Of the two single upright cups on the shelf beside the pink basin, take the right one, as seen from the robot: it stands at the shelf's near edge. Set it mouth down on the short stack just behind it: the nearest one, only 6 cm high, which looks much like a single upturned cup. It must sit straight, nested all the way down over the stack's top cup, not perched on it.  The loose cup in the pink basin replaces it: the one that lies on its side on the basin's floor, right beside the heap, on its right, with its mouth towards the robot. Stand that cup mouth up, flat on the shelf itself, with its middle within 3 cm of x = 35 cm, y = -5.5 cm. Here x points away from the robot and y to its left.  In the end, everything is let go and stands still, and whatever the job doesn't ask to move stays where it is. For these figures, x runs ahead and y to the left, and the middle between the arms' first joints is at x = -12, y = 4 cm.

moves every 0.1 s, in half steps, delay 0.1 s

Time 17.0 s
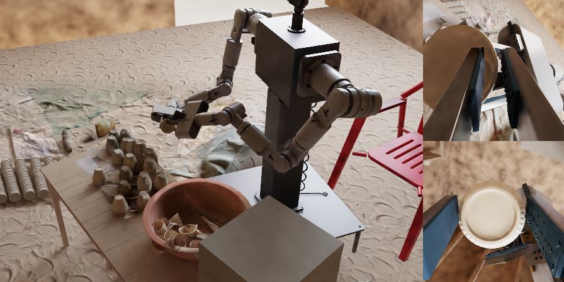C534 R457771671502481402598519498049e519766750 L459763674432541561536445576025e567758589

L541478464e507514444
R502512503514496510490 L526500436481500497500
R505522504526492521490 L507524415461498493500
R505526494537486533490 L484540407450498491500
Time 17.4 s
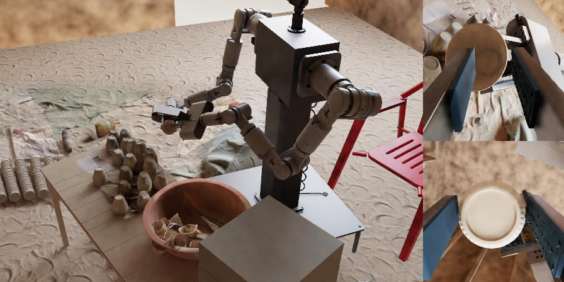C534 R458773671506490401596527503049e518766751 L463764662433551555534455583026e563756582

R507530485545484537490 L471552406443498488500
R505530482546484538490 L468552405442498490500
R506532481547482540490 L473550405442498490500
R505530482547482540490 L483548402442498490500
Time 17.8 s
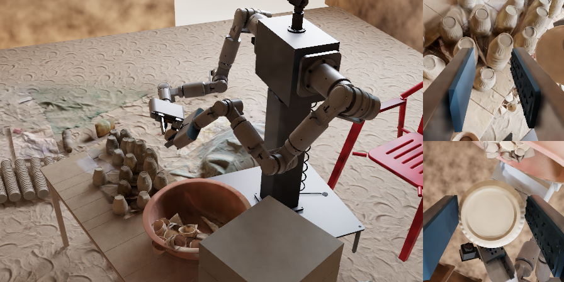C534 R460781667517532407581549531049e512763755 L457777638439576522530496595026e551746577

R506530484547484540490 L492546401442498490500
R505530482547484540490 L506544396442498490500
R503530483547482540490 L518540393442498490500e494492519
R503528483547482540490 L533538389442498490506e508510521
